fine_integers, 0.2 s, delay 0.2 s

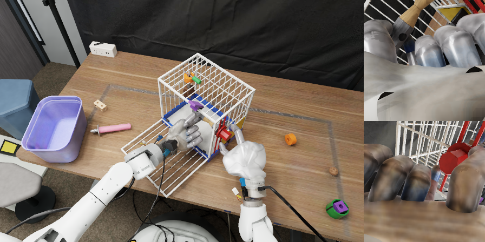R 511 -102 174, 77 52 -35, -58 38 -72, 50, tips -51 -140 220, -54 -208 221, -19 -163 137, 1 -168 131, 22 -172 125. L 583 4 178, 54 -69 48, 41 -28 -87, 21, tips -40 146 213, -42 191 217, -11 152 137, 10 155 132, 31 158 127. Camera 35 -43 880, 58 12 -80, 21 -98 0
51121,-10162,17429,-13018,14340,-1899,4958,-5061,-13996,21981,-5418,-20844,22095,-1863,-16326,13660,130,-16769,13133,2187,-17178,12542,58345,378,17754,-3365,12829,-20600,2100,-4000,14606,21341,-4221,19096,21679,-1080,15240,13680,969,15500,13171,3064,15833,12678

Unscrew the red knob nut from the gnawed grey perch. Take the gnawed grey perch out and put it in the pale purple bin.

50759,-10452,17394,-10998,18139,4047,5264,-5061,-13996,21981,-5418,-20844,22095,-1863,-16326,13660,130,-16769,13132,2187,-17178,12541,58352,370,17769,-3365,12840,-20596,0,-3998,14605,21342,-4222,19098,21680,-1080,15240,13680,969,15501,13170,3064,15833,12678
